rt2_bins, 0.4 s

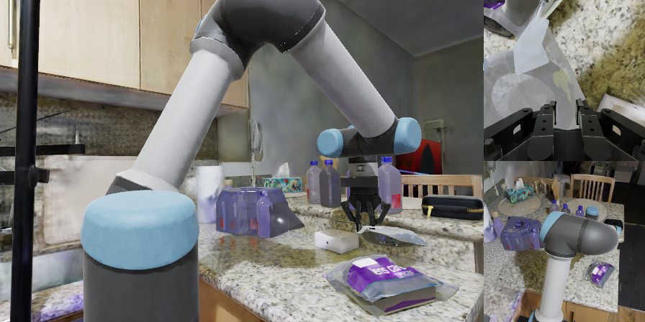R 635 56 84, 0 0 -100, -28 96 0, 20. Camera -87 -286 271, 62 78 3, 78 -62 -3

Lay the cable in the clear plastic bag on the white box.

0 122 165 128 128 128 207 255
